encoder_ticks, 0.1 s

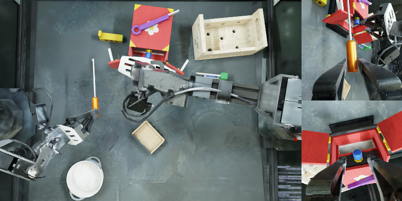R joints -12 25 -14 -19 76 -80, 162 -1 151, 33 -2 -94, 27 96 7, 33. L joints -32 -14 50 -108 -69 -6, 19 150 193, 67 -59 -46, 4 -58 81, 17. Camera 3 4 952, 7 -2 -100, 0 -100 2
1916,2336,1884,1831,2915,1137,33,1687,1890,2613,823,1268,1983,17

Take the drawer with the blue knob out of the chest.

1909,2350,1873,1830,2916,1093,34,1687,1890,2613,823,1268,1983,0
